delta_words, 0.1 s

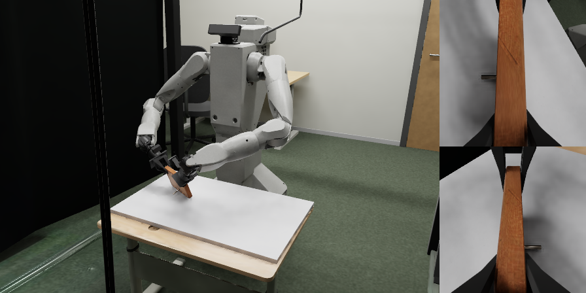R -250 768 1760, 64 43 -64, -77 36 -53, 22. L -173 777 1657, -20 67 72, 76 -35 54, 22. Camera 871, 0 34 94, 100 0 0

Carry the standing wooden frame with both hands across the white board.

R left 3 down 3 near 4 tipnear 1 close 6 L left 3 up 2 near 7 tipnear 1 tipleft 1 close 5
